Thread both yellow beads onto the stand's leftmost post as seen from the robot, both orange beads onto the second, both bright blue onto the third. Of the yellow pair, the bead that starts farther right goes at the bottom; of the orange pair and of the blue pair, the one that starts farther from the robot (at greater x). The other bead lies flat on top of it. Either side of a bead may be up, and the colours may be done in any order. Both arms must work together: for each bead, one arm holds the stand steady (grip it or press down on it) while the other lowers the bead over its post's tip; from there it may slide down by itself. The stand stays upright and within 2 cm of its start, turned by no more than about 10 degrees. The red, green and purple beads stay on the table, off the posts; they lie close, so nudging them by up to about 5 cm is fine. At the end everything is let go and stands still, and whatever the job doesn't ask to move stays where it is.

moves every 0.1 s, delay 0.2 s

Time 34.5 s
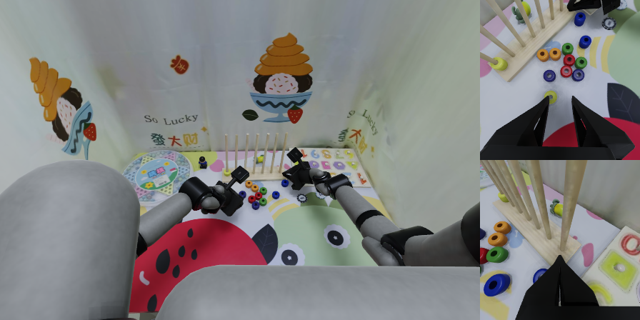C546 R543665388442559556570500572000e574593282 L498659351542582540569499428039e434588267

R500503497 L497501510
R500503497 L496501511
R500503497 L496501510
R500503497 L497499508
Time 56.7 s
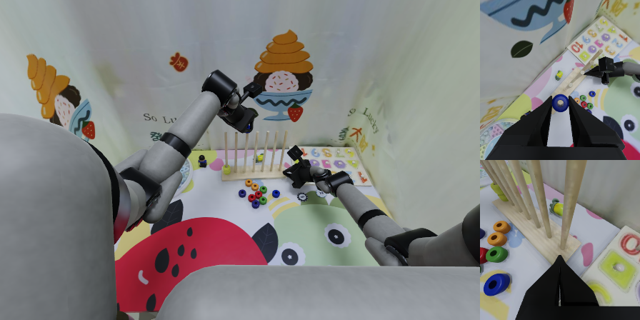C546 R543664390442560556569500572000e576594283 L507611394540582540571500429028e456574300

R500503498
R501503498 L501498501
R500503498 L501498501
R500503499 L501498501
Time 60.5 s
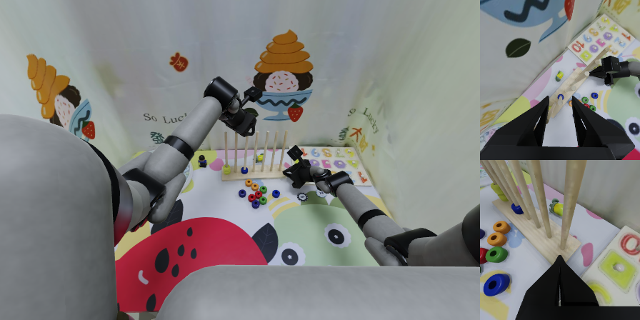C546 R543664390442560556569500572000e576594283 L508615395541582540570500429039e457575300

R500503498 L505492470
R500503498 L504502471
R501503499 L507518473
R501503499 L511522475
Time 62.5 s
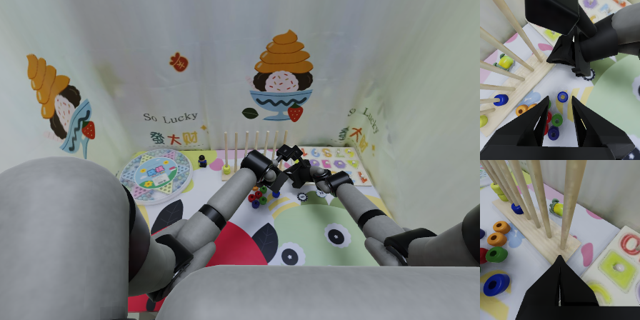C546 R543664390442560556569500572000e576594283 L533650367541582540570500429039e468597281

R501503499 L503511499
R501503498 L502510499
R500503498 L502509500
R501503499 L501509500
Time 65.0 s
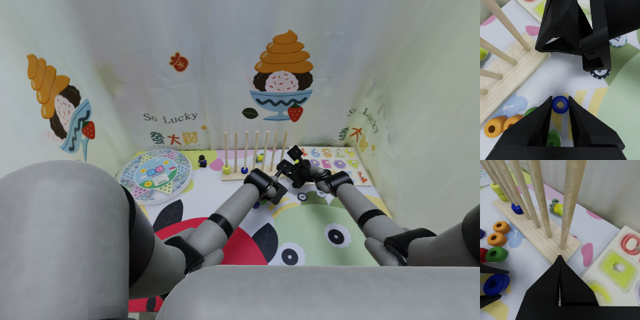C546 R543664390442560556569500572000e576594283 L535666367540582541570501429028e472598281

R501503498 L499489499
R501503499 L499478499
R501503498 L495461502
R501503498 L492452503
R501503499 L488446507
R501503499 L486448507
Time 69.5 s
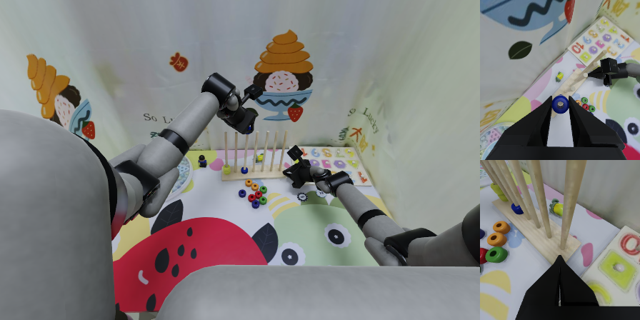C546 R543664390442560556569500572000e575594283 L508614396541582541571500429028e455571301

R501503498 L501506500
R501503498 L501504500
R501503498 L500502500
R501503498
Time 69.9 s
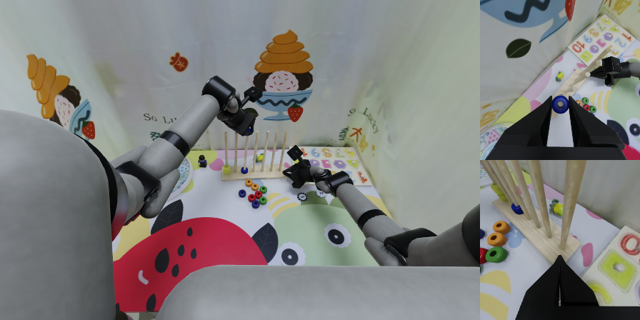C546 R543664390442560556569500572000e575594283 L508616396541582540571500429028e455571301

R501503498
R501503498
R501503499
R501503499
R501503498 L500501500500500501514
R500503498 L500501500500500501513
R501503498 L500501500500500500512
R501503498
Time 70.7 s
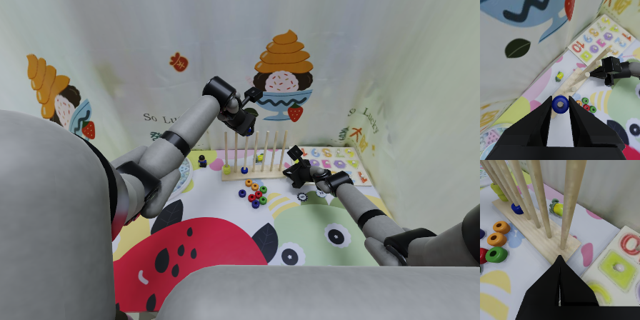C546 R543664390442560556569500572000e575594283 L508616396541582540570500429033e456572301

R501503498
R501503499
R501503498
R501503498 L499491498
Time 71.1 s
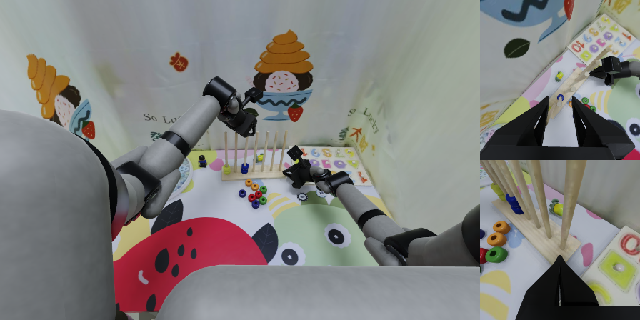C546 R543664390442560556569500572000e575594283 L508616396541582540570500429040e456571301

R501503498 L499481495
R501503499 L499484481500498500500
R501503499 L498492470501496500500
R501503498 L498504470500496500500
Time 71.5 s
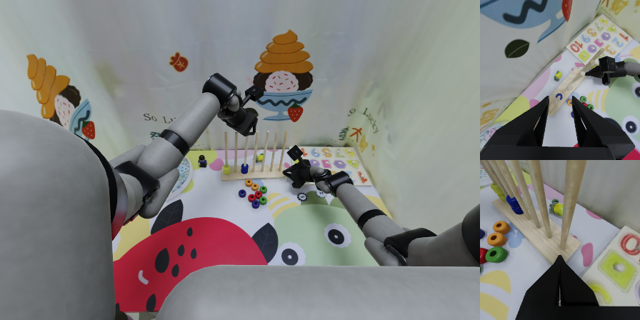C546 R543664390442560556569500572000e575594283 L508612394540582540571500429040e455572300

R501503498 L495523472498492501506
R501503498 L494527475499488501506
R501503498 L498530472499487499500
R501503498 L500520481499492499500
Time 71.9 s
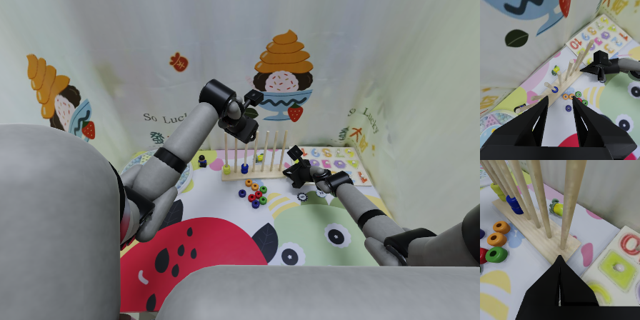C546 R543664390442560556569500572000e575594283 L507613384536582545577502436043e453581293

R501503498 L498522488499492499500e508519484
R501503498 L495526492501489500500e512521481
R501503498 L498535487500487499500
R501503498 L500526488499492499500
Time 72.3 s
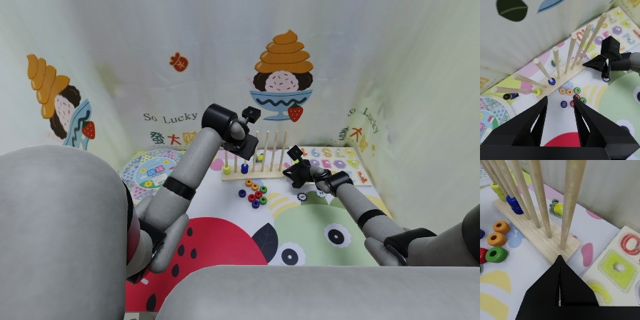C546 R543664390442560556569500572000e575594283 L506623377529582549585501447045e458592285

R501503498 L501522494500492499500
R501503498 L497524500502489500500
R501503498 L498536496501487499500
R501503498 L498530492499491499500
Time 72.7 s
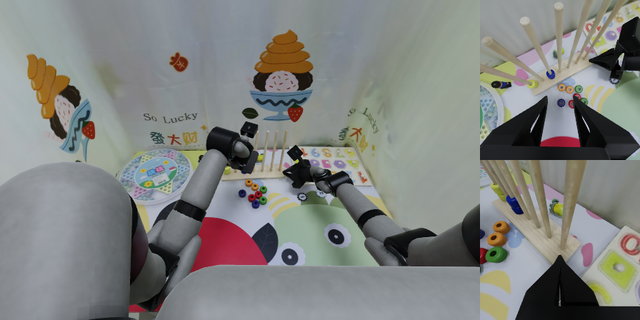C546 R543664390442560556569500572000e575594283 L505633374523582553591501459045e464600277

R501503498 L498525496499492500500
R501503499 L498523502501491500500
R501503498 L498526500501490500500e528509488
R501503498 L498525496499492500500e528508487
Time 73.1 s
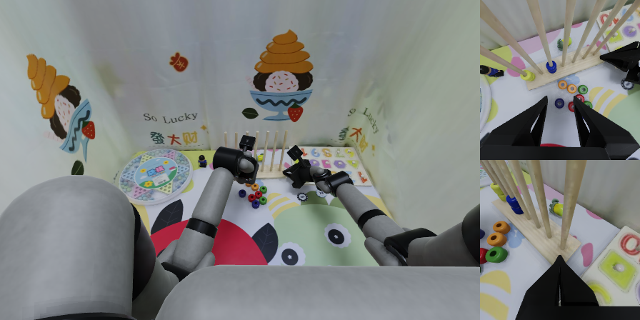C546 R543664390442560556569500572000e575594283 L505645372516582555596500471045e471604271

R501503498 L503519497499494498500
R501503499 L504514500500497498500
R501503498 L500510501
R501503498 L498509501
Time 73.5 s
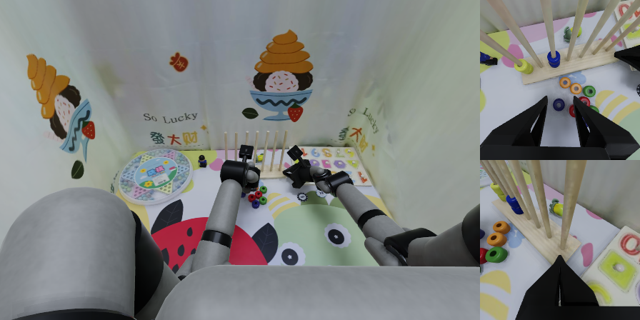C546 R543664390442560556569500572000e575594283 L504653371511582556598500481045e480607267

R501503498 L498509501e509502496
R501503498 L498509500e511502496
R501503498 L502509499
R501503499 L502509500
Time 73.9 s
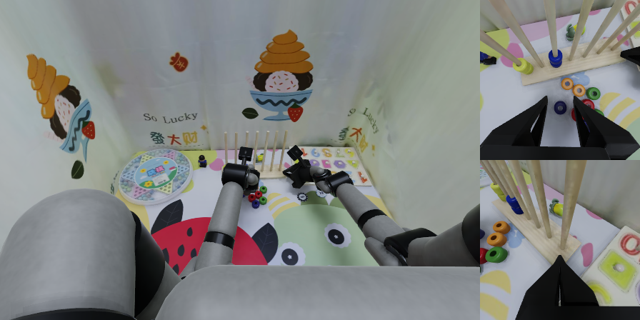C546 R543664390442560556569500572000e575594283 L503656372509582557598502482045e481607267

R501503498 L500506500
R501503498 L500502500
R501503498
R501503499
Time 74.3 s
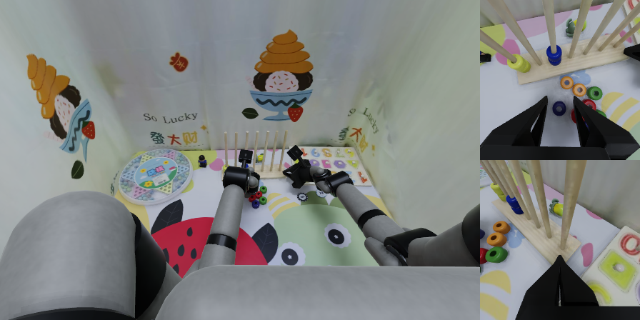C546 R543664390442560556569500572000e575594283 L504659371510582556598501482045e483607266

R501503498
R501503498
R501503498
R501503498
R501503498
R501503498 L499503502
R501503498 L497506503
R501503499 L496508502
R501503499 L498507500
R501503498 L499506501
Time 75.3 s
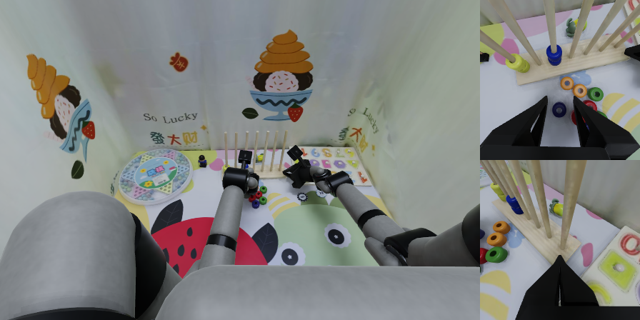C546 R543664390442560556569500572000e575594283 L504660372510582557598500482045e483607266

R500503498 L499508501
R501503498 L498508500
R501503498 L499507500
R501503498 L500508501e506501499
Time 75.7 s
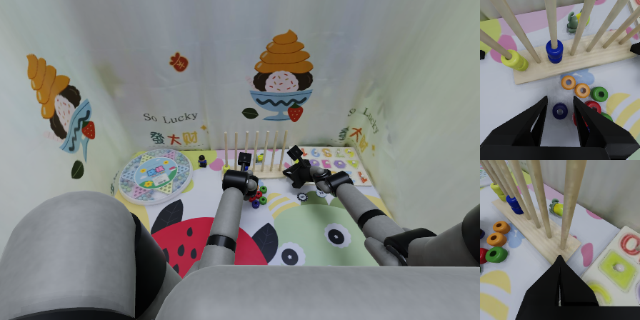C546 R543664390442560556569500572000e575594283 L503663372510582556598500482045e483607267

R501503498 L500509500e506501499
R501503498 L501506500
R501503498 L501507498
R501503499 L502506500
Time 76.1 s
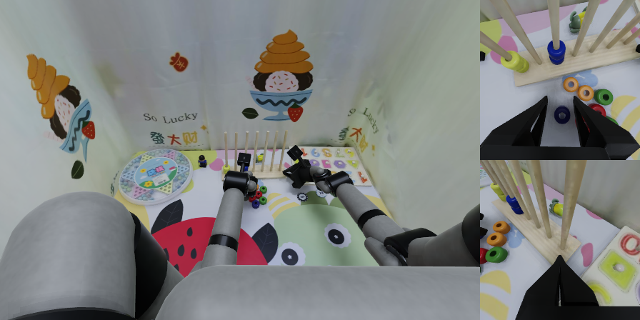C546 R543664390442560556569500572000e575594283 L503664373509581557598501482045e484607267

R501503498 L504504503
R501503498 L505502505
R501503499 L504500507
R501503499 L502499507
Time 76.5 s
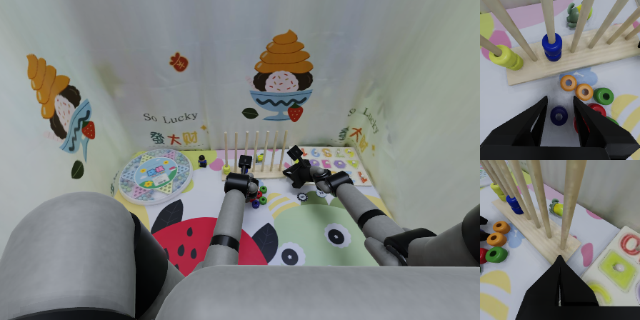C546 R543664390442560556569500572000e575594283 L504666372510582556598500482045e485606267

R501503498 L502500506
R500503498 L502501506
R501503498 L501501505
R501503498 L501499506
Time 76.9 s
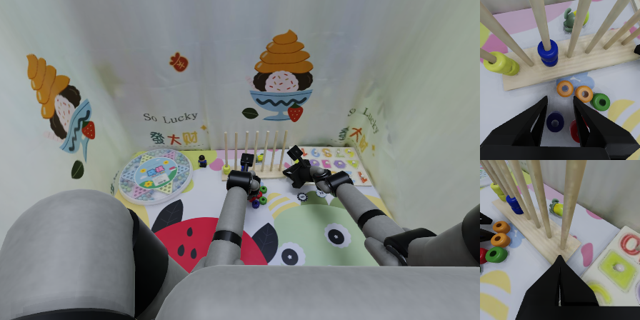C546 R543664390442560556569500572000e575594283 L506666375511582556598499481045e486605270

R501503499 L502500507
R501503499 L502500506
R501503498 L501500506
R500503498 L501500507
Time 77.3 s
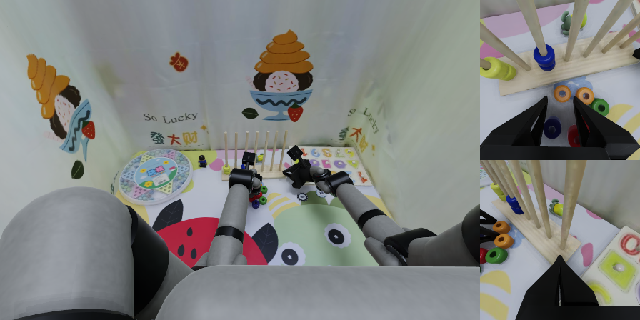C546 R543664390442560556569500572000e575594283 L507666376511582556598499481045e487604272

R501503498 L501500506
R501503498 L501499506
R501503498 L501500507
R501503498 L500501504e507498503
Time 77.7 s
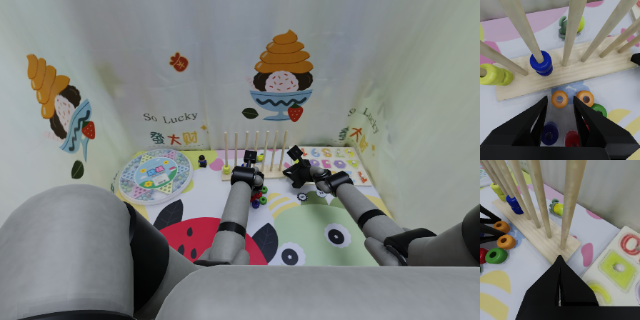C546 R543664390442560556569500572000e575594283 L509666378512582556598499481045e488603274

R501503499 L499500502e506500500
R501503498
R501503498
R501503498
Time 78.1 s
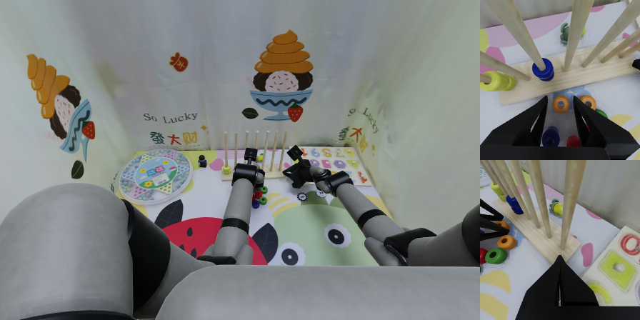C546 R543664390442560556569500572000e575594283 L509665380510582557598501482045e490602275

R501503498
R501503498
R501503498
R501503498 L500502501
R501503498 L500503501
R501503498 L501503500500501500460
R501503498 L502503499500501500460
R501503498 L501503499500500500470
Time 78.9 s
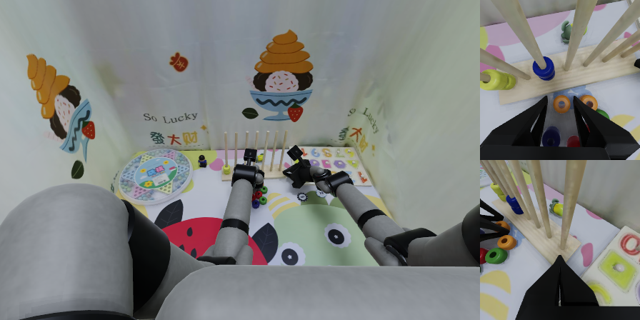C546 R543664390442560556569500572000e575594283 L508666380510582557598501482038e490602275

R501503499 L500503499500500500473
R501503498 L501502499500500500473
R501503498 L500502499500500500473
R501503498 L500489499
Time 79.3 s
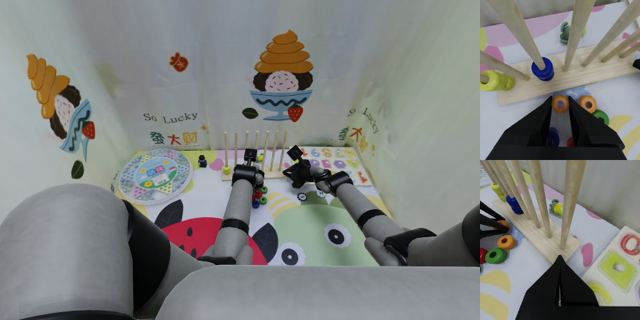C546 R543664390442560556569500572000e575594283 L509666381510581557598500482028e490602275

R501503498 L500477500
R501503498 L499459499500508501490
R501503498 L498449498500516500490
R501503498 L493444500500520501490
R501503498 L491444500500520502490
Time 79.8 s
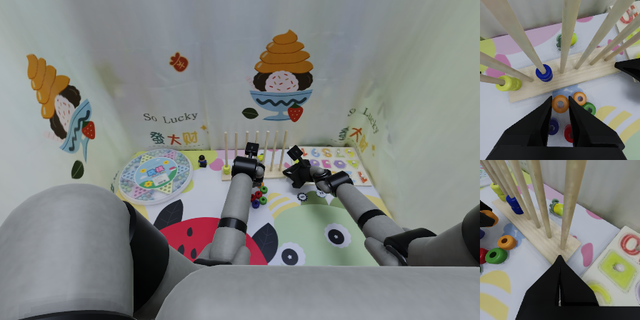C546 R543664390442560556569500572000e575594283 L510655379515582555597500474028e486602275

R501503498 L491444500500520502490
R501503498 L490443502501519501490
R501503498 L487444505501519501490
R501503498 L486445506501519501490
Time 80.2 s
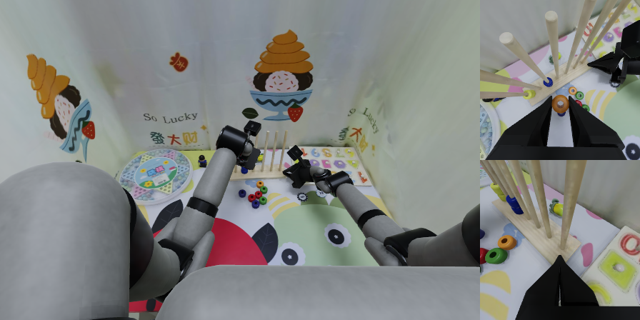C546 R543664390442560556569500572000e575594283 L508633379530582549586499448028e467597281

R501503498 L482449516501514502490
R501503498 L479454525501508502490
R501503498 L484474525500504501490
R501503498 L489491520
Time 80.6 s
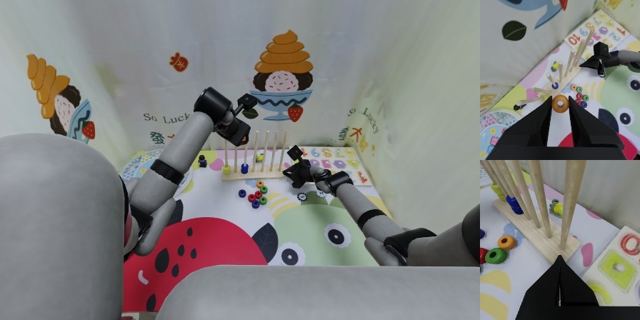C546 R543664390442560556569500572000e575594283 L502612384540582541572500430028e451583291

R501503498 L494503513
R501503498 L496505509
R501503498 L500501506
R501503498 L503501503
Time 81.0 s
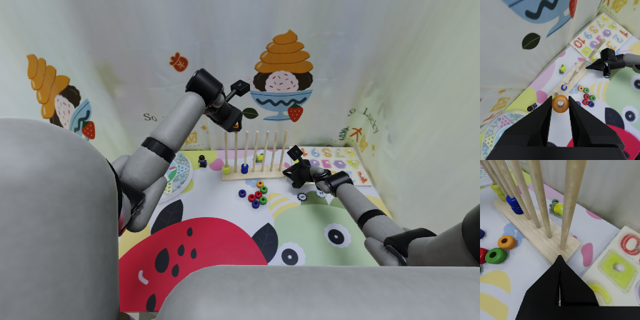C546 R543664390442560556569500572000e575594283 L497609391540583540570500429028e449575296

R501503498 L502504501
R501503498 L501508501e498500500
R501503498 L501509502
R501503498 L499510501
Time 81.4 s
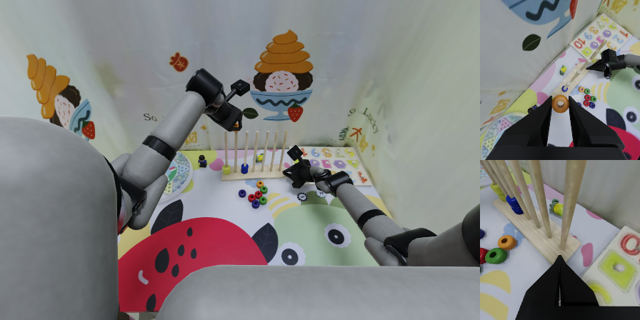C546 R543664390442560556569500572000e575594283 L498609392541582540570500428028e450575297

R501503498 L499505501
R501503499 L499503501
R501503498 L499502501
R501503498 L499502501
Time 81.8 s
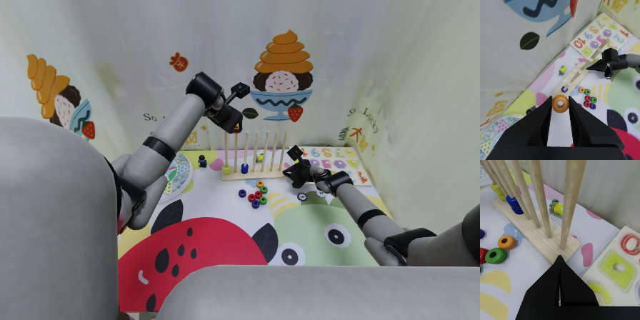C546 R543664390442560556569500572000e575594283 L498611393541582540570499428028e450575297

R501503498
R501503498
R501503498
R501503498
R501503498
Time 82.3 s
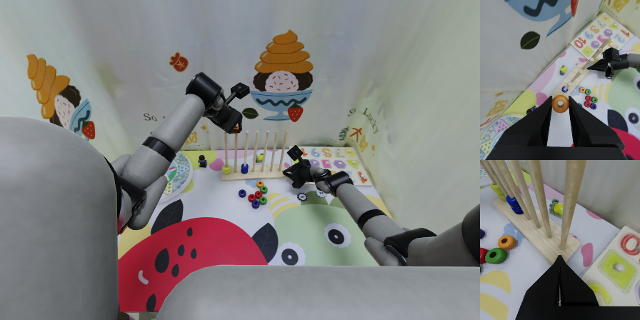C546 R543664390442560556569500572000e575594283 L498611393541582540570500428028e450575297

R501503498 L500505502
R501503498 L501507504
R501503498 L501506503
R501503498 L502504501
R501503498 L502505501
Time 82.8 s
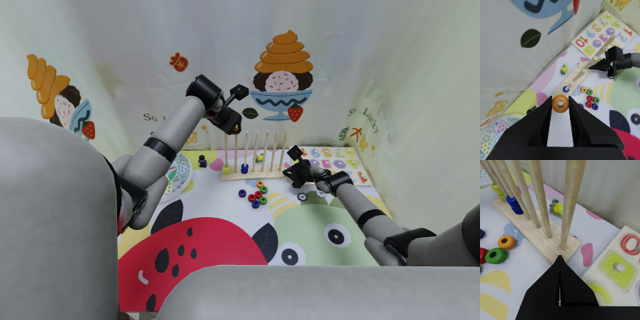C546 R543664390442560556569500572000e575594283 L497613394541582540570500429028e450575297

R501503498 L501506501
R501503498 L501507500
R501503498 L500508500
R501503498 L500509501
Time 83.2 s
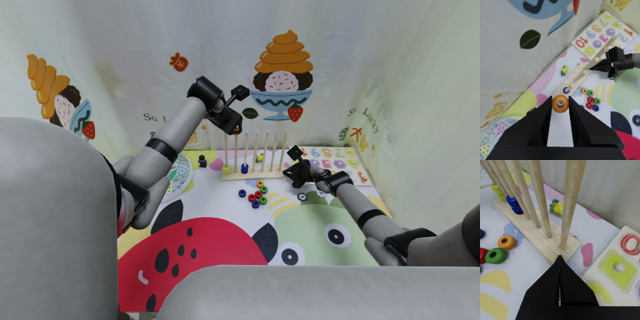C546 R543664390442560556569500572000e575594283 L498614395541582540570500428028e451575297

R501503498 L501506500
R501503499 L501503499
R501503499
R501503499
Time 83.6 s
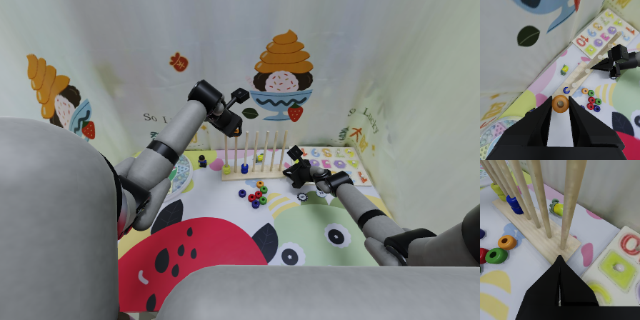C546 R543664390442560556569500572000e575594283 L498616395541582540570500428028e451576297

R501502499
R501502499
R501502499
R501502499
R501502499 L501501500500500500514
R501502499 L501501500500500500513
R501502499 L500501500500500500512
R501502499
R501502499
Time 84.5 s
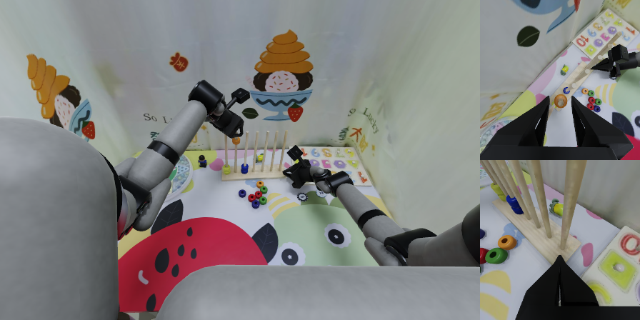C546 R543664390442560556569500572000e575594283 L498616395541582540570500428038e452576297

R501502499
R501502499
R501502499 L499491497
R501502499 L499481495
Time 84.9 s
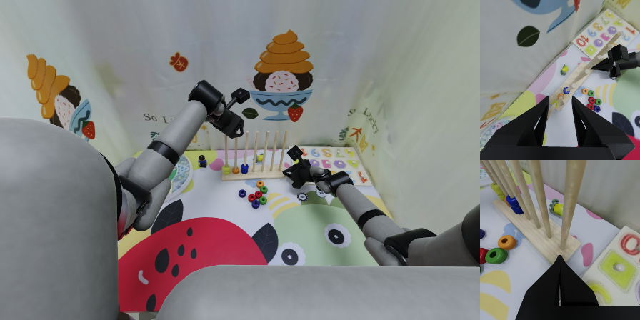C546 R543664390442560556569500572000e575594283 L498616395541582540570500428039e451576297

R501502499 L500483484
R501502499 L502489475
R501502499 L507506470499491499500
R501502499 L509523470498482500500
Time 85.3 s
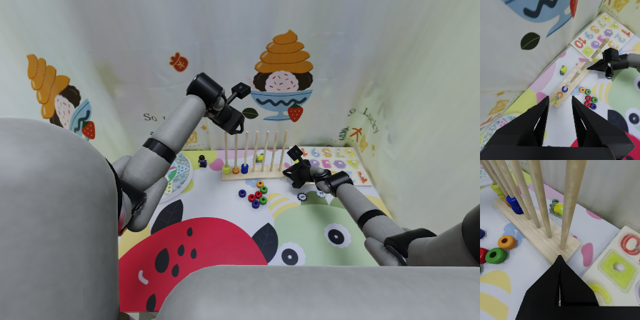C546 R543664390442560556569500572000e575594283 L499610391541582541570501428039e450577295

R501502499 L512520479498489498500
R500502499 L517518487499490498500
R500502499 L513520492501483500500
R500503499 L517516491500489498500
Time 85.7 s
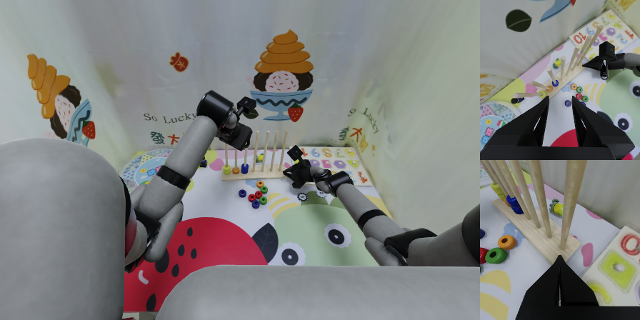C546 R543664390442560556569500572000e576594283 L502616381533582546581501441039e456589288

R500502499 L519524489498489497500
R500502499 L513525496500483499500
R500502499 L516521495499489498500
R500502499 L518526495498489498500
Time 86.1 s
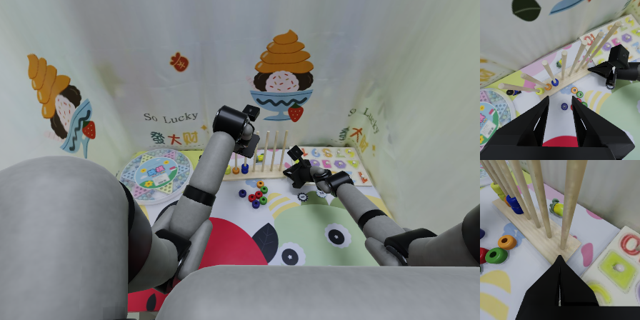C546 R543664390442560556569500572000e576594283 L506622379522581554591503459039e471597283

R500503499 L513526502501483500500
R500502499 L516520499500488497500e534504489
R500502499 L516527496498489497500e532501489
R500502499 L512528502500484499500
